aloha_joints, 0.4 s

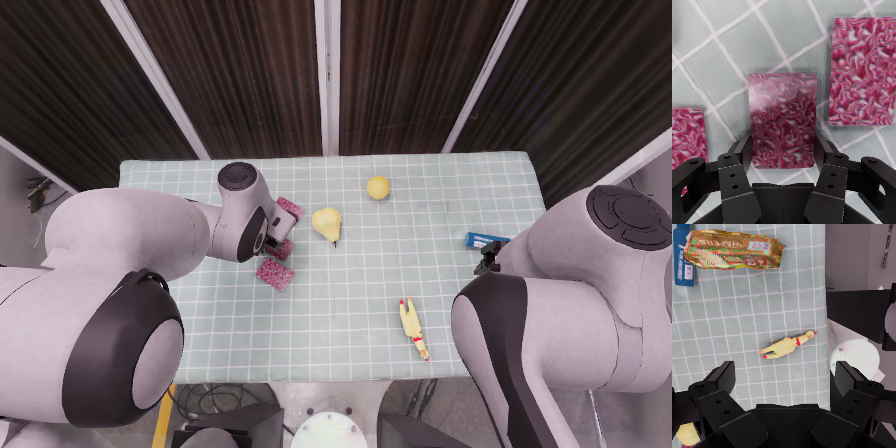R joints 0 -39 1 -154 1 113 45, 330 -241 299, -2 0 -100, -100 -1 2, 85. L joints -3 24 -2 -134 3 158 62, 509 196 17, 0 1 -100, -90 44 0, 52. Camera 193 -7 902, 39 3 -92, 7 -100 0
[-0.059, 0.416, -0.038, -2.340, 0.054, 2.757, 1.089, 0.62, 0.004, -0.688, 0.019, -2.683, 0.016, 1.979, 0.783, 1.00]

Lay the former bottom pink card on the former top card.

[-0.063, 0.276, -0.052, -2.498, 0.050, 2.773, 1.075, 0.47, 0.004, -0.688, 0.019, -2.683, 0.016, 1.979, 0.783, 1.00]
